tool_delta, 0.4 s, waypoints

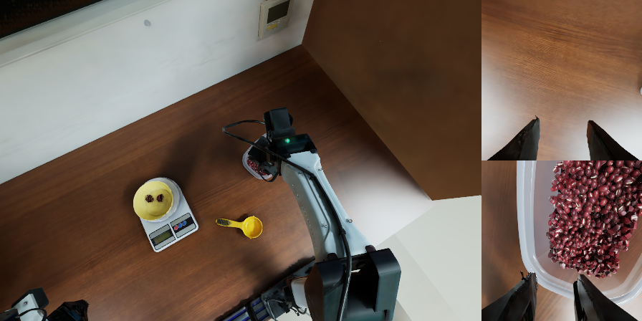R 52 620 204, -24 95 22, 74 33 -59, 27. L -383 558 -185, -23 94 23, 71 0 70, 41. Camera 726, 0 95 30, 100 0 0

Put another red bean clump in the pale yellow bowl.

R495508557496497501501 L500500500500500500499
